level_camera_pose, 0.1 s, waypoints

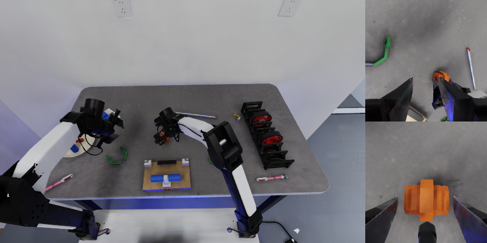R -91 776 553, -33 88 34, 74 2 68, 72. L -276 630 474, 23 85 47, 48 -52 70, 35. Camera 815, 0 76 64, 100 0 0
R477694388467588534574502568072 L431658369523585547548448570035

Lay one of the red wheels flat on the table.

R479691387466588534574502568073 L432657368524584549553447566036
